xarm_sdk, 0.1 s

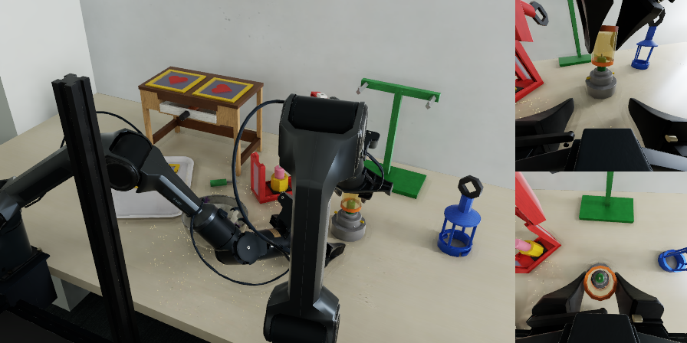R 402 -252 107, 53 1 -85, -1 -100 -2, 44. L 341 -214 24, 83 -46 -32, -48 -88 -1, 95. Camera -442 -448 706, 75 37 -54, 44 -90 0
right.set_servo_cartesian([401.9, -251.5, 107.1, -178.9, -32.2, -1.2])
right.set_gripper_position(378)
left.set_servo_cartesian([340.7, -214.1, 24.4, -178.0, -71.6, -30.8])
left.set_gripper_position(808)

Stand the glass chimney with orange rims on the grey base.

right.set_servo_cartesian([403.3, -249.7, 101.7, -179.6, -32.0, -0.1])
right.set_gripper_position(291)
left.set_servo_cartesian([340.7, -214.0, 24.5, -177.8, -71.7, -30.9])
left.set_gripper_position(819)
